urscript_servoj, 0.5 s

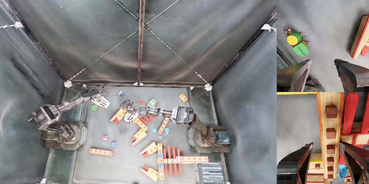R joints -15 37 -23 3 78 32, 120 23 60, -6 -5 -100, 67 -74 0, 46. L joints 45 -8 34 1 66 -19, 190 275 107, -3 2 -100, -47 -88 -1, 46. Camera -220 17 1235, 43 -1 -90, 2 -100 2
servoj([-0.2590, 0.6538, -0.3999, 0.0498, 1.3570, 0.5566]) # right
rq_move(85) # right
servoj([0.7805, -0.1429, 0.5884, 0.0109, 1.1469, -0.3309]) # left
rq_move(84) # left

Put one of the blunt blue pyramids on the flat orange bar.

servoj([-0.2955, 0.6407, -0.5124, 0.0159, 1.4149, 0.5244]) # right
rq_move(80) # right
rq_move(81) # left
